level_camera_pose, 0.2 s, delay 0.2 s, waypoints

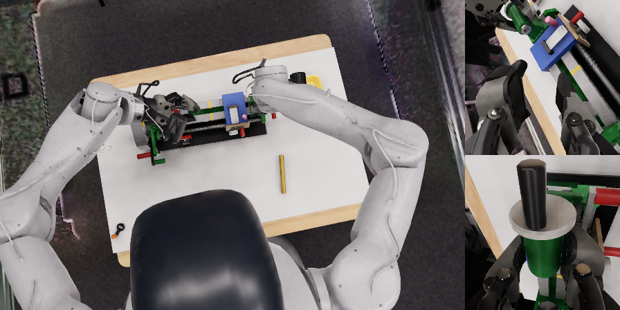R 78 1242 350, -7 98 19, 14 20 -97, 34. L -101 1148 284, 84 53 8, -32 62 -71, 24. Camera 1361, 0 99 15, 100 0 0
R520811337493598519514520403034 L475787321584553508468562429024

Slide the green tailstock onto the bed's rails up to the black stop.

R520811337493598519514520403041 L475787321584553508468562429025
